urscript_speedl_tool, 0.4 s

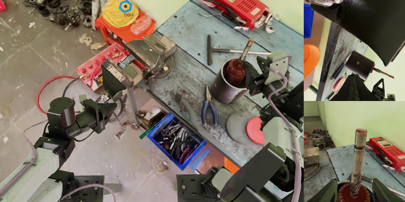R 301 581 346, -32 18 93, 94 -8 34, 39. L -137 686 246, 67 44 60, 5 -83 56, 0. Camera 816, -1 93 36, 100 1 0

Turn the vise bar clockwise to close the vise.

speedl(in_tool([0.019, 0.005, -0.031, -0.04, 0.02, -0.03]), a=5) # right
rq_move(142) # right
speedl(in_tool([-0.001, -0.018, 0.008, 0.08, 0.04, -0.15]), a=5) # left
rq_move(255) # left
